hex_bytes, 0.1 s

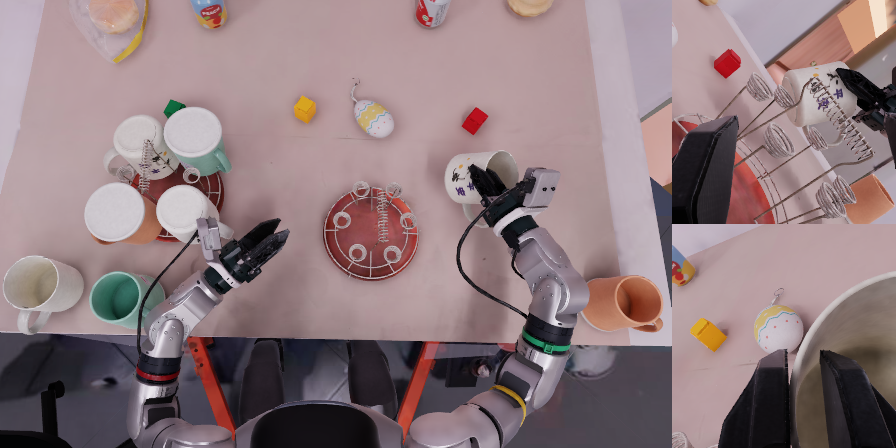R 246 675 269, -36 26 90, 85 48 21, 12. L -74 694 175, 76 -10 64, 33 -79 -52, 54. Camera 853, 2 97 26, 100 -2 0

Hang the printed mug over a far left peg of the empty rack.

83078B82E85A848834FFF8148198247AC80C7C1599
